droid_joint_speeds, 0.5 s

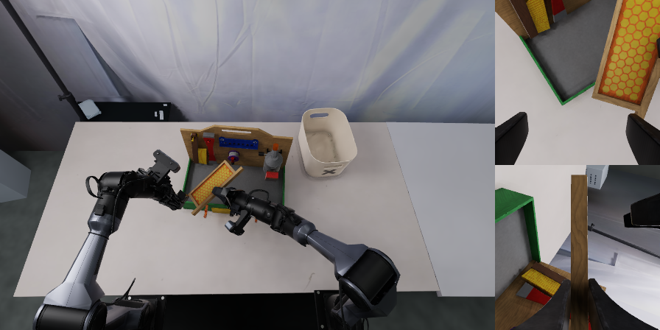R joints 41 98 -51 -41 -29 -73, 318 65 219, 50 81 -31, -6 38 92, 14. L joints -8 83 -72 -16 65 35, 317 195 251, 33 -28 -90, -64 -77 0, 87. Camera -7 -1 988, 48 -3 -88, -2 -100 2

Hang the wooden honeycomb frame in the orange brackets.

[0.19, -0.22, 0.13, 0.33, 0.44, 0.19, 0.90, 0.42, -0.16, 0.17, 0.00, -0.02, 0.01, 0.11]
